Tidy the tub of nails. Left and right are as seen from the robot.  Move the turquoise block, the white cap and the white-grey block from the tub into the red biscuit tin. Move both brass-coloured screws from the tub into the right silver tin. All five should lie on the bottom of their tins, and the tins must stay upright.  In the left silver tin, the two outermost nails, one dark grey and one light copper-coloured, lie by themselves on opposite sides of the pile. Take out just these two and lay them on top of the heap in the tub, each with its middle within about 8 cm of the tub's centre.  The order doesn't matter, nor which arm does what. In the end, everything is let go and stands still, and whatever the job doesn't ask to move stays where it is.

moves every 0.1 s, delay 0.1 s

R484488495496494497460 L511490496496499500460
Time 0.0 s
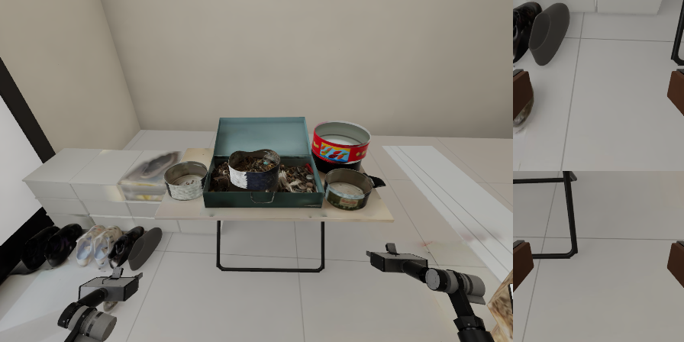C536 R615705396499567574600504497074e619667257 L381715381499566576600502500074e378670241 E500536

R468476491492489495460 L522479492491499499460
R465471493493488495476 L525474493491499498461
R465471492493487494488 L525474494491499499474
R465471492493487494495 L526475494491499499490
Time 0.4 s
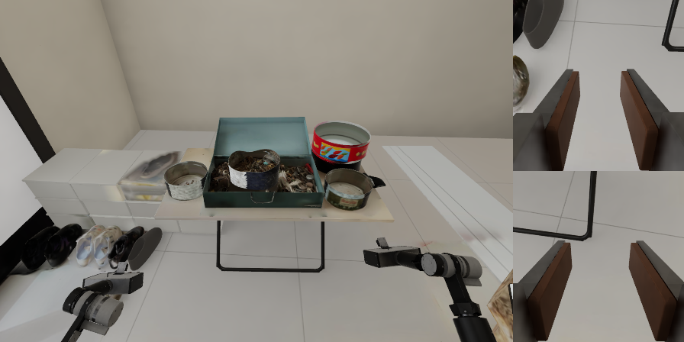C536 R603696392493576565599498513030e618666264 L389707377498575566600501502019e383670246 E500536

R465471493493488495500 L525475494492498499500
R465471492492488494500 L525474494491498499500
R464471492493487494500 L526474493491499498500
R464471493493487495500 L526474495492499498500
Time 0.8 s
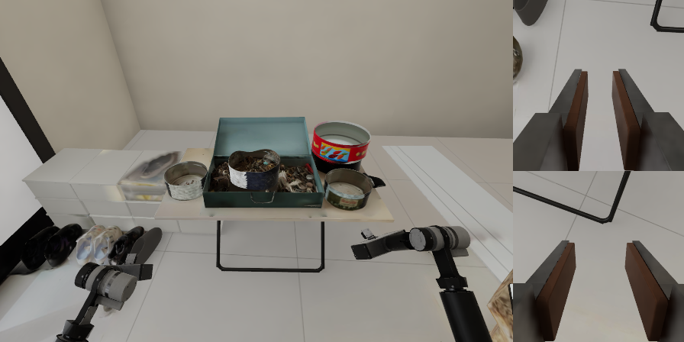C536 R587684387489584552594492533027e615661277 L400696373498585553600500504013e392669258 E500536

R464471493492487495500 L525475494491498499500e511492533
R464470493493487494500 L525474494491498499500e508490534
R465470492493488494500 L524474493491499499500
R464471492492488495500 L525475494491499499500
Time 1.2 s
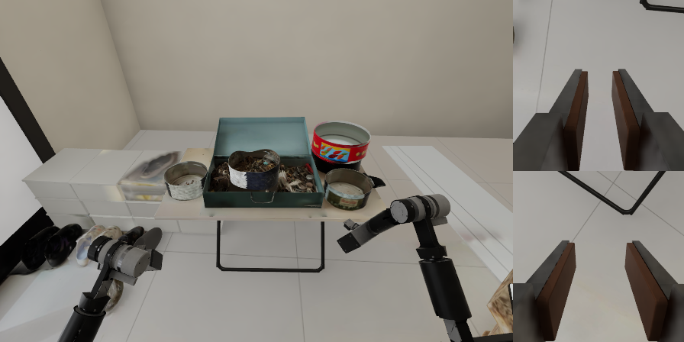C536 R571672383487591538585490552027e608653292 L411686369497592540600500507013e399665272 E500536

R464471492492487495500 L526475494491499499500e512485533
R464471491492487494500 L525474493491499499500e507484533
R463471492493487494500 L524475494491499499500
R464471492493487495500 L525475494491498498500
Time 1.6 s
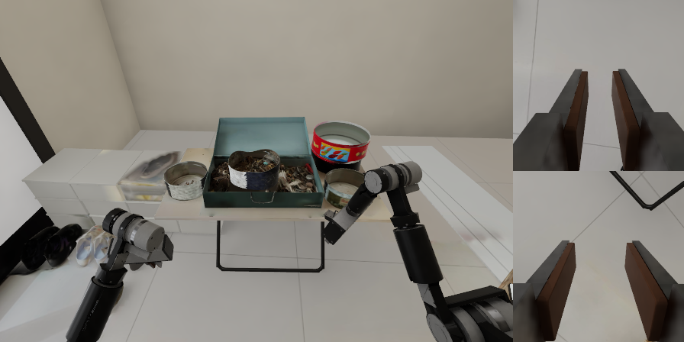C536 R556660378490597523572491569027e598641307 L422675365498597525600500508013e406658286 E500536

R465471491492488495500 L525475493491498499500e513480528
R464471491492488494500 L525475493491499499500e507480529
R463471491493487494500 L524475493491499499500
R464472491492487495500 L525475493491498499500
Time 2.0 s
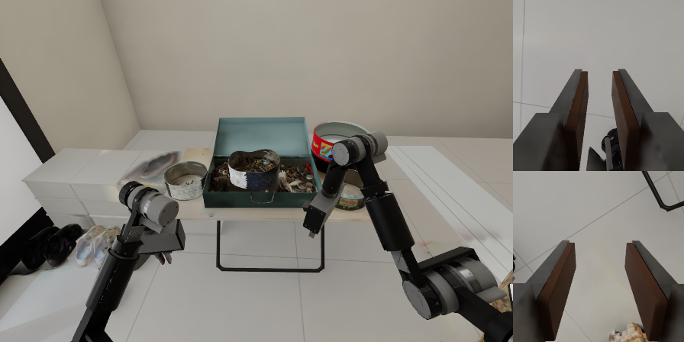C536 R540647374495599509557495582027e586626317 L433664361499600510599500511013e414649297 E500536

R464471490492487495500 L526475492491498499500e514477522
R480483495496493497500 L515486496495499499500e501488514
R495496500 L501497501
hold
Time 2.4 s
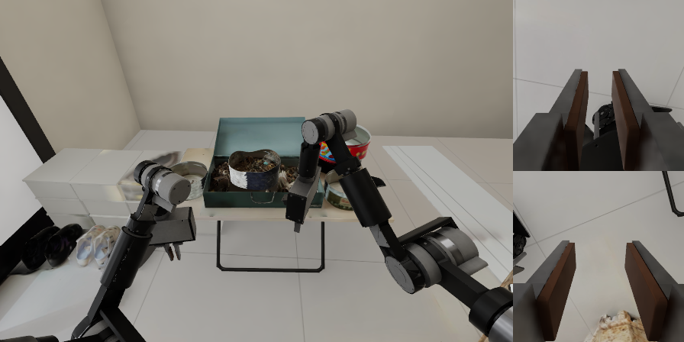C536 R529639371500600500544500590027e575614322 L441657359500600500599500513013e419641304 E500536

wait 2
B505501501
B510501501
B515502500
B518503500
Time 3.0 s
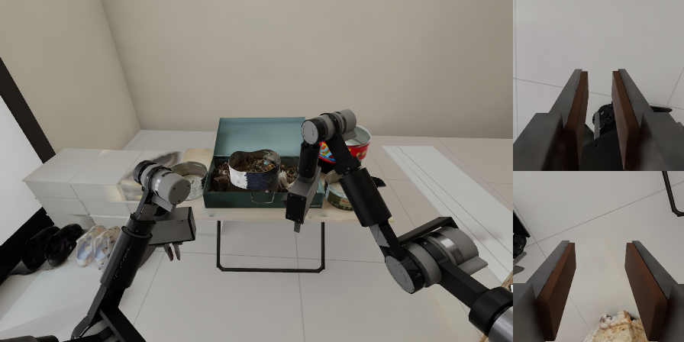C536 R529639372500600500545500590027e575613323 L440657359500600500599500513013e419641304 E500536

B520504500
B520504500
B520504500
B520504500
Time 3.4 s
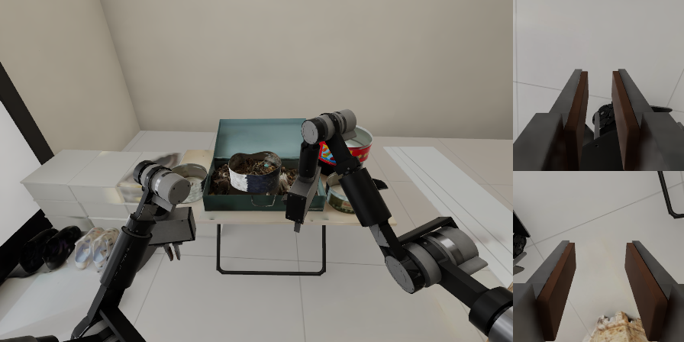C536 R530635371500600500544500590027e577610322 L441654358500600500599500514013e421638303 E500536

B520504500
B520504500
B520504500
B520504500
